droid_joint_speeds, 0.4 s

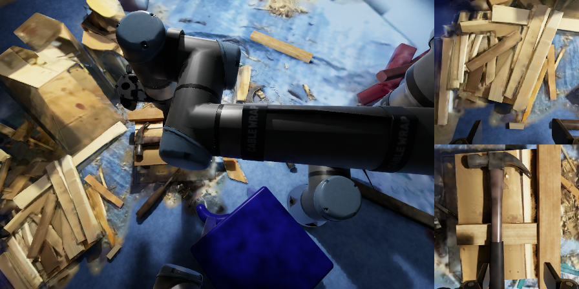R joints -46 -88 -103 -75 84 -12, 468 -83 254, 12 -2 -99, 82 -57 12, 61. L joints -56 -65 -109 -85 86 16, 381 383 349, 20 6 -98, 31 -95 0, 75. Camera 144 -11 783, 30 -21 -93, -60 -80 -2

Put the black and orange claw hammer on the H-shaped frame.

[0.00, 0.00, 0.00, 0.00, 0.00, 0.00, 0.30, 0.00, 0.00, 0.00, 0.00, 0.00, 0.00, 0.15]
